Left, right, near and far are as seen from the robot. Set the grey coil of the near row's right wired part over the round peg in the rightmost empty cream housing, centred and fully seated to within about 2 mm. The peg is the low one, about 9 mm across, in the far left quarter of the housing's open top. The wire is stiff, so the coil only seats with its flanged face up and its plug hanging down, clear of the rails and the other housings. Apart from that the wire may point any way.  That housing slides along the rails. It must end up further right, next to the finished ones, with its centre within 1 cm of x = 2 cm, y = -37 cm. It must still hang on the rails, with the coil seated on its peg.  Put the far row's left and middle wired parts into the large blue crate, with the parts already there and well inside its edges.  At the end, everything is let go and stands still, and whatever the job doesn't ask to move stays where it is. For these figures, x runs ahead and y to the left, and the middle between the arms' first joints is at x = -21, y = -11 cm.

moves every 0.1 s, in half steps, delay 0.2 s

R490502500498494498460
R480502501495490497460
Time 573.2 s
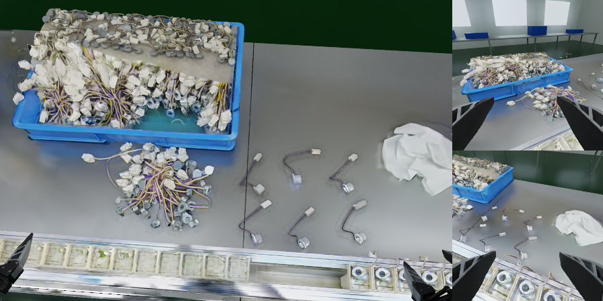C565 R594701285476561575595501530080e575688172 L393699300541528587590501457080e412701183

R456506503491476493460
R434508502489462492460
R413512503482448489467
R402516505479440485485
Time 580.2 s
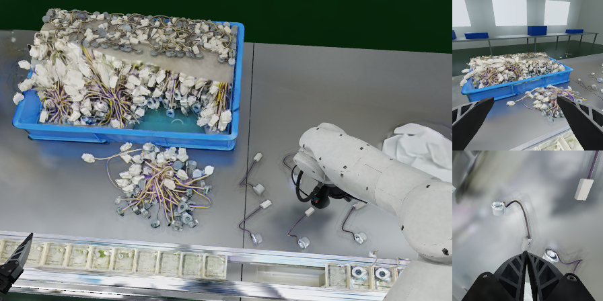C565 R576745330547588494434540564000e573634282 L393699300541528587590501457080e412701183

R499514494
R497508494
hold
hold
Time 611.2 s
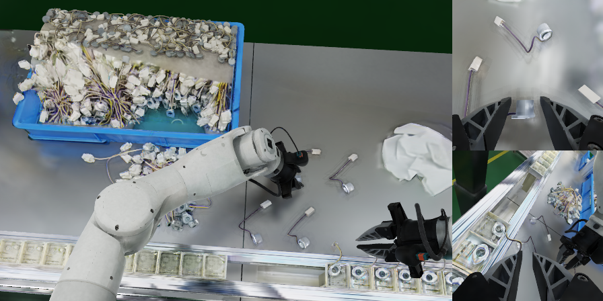C565 R568713296432572510466457584013e607666210 L548758347557582504508500400037e454677297

L502506500500502500472
L499502504500500500485
L498502502500500500488
L498502502502500502488
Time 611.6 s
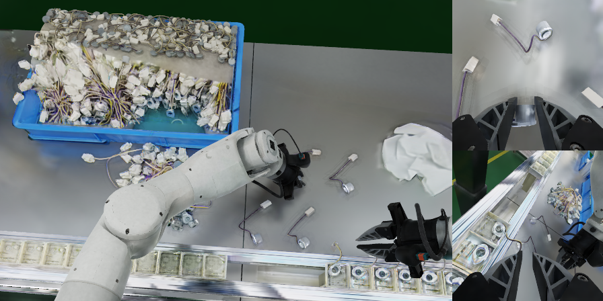C565 R568713296432572510466457584013e607666210 L549760347558582504507499400022e456678296

L498502500502500502488
hold
L496502503
L496502503
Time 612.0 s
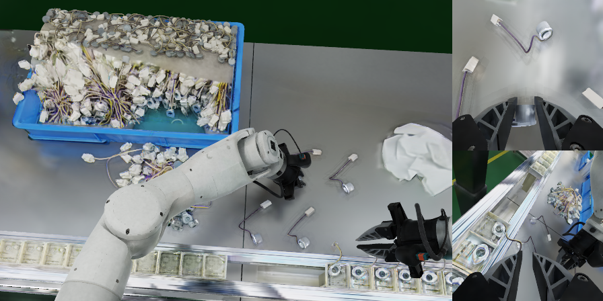C565 R568713296432572510466457584013e607666210 L549760347558582504507500400022e456678296

L496502503
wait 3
L498488500500498500490
L498476500500496500490
L504442499501492496490
L508412497503490493490
L507384495503488493490
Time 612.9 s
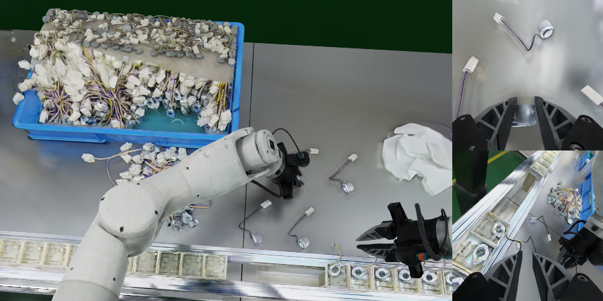C565 R568713296432572510466457584013e607666210 L548756347556582506511500401022e452676298

L507370495505486493490
L496368511507480491490e446486506
L482376525506474489490e448496502
L457410553508466485490
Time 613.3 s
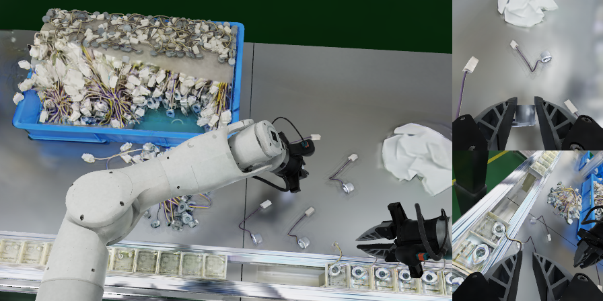C565 R568713296432572510466457584013e607666210 L546733348557581517524503403022e441671300

L438442572510462486490
L424476582508458487490
L428490584508460487490
L424498586508460487490e466514491
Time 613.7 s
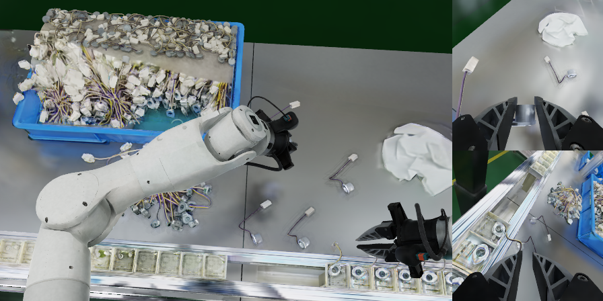C565 R568713296432572510466457584013e607666210 L534720363556574538550507414022e431674299

L422496589508458487490e472510492
L415498594509458491490
L421498591508458489490
L419500591508458487490
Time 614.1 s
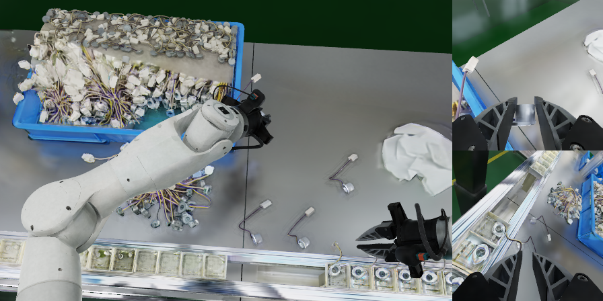C565 R568713296432572510466457584013e607666210 L517720381547567558574507433022e425678297

L419500591508458487490
L417502592508458489490
L423504591508462489490
L432520583507468491490
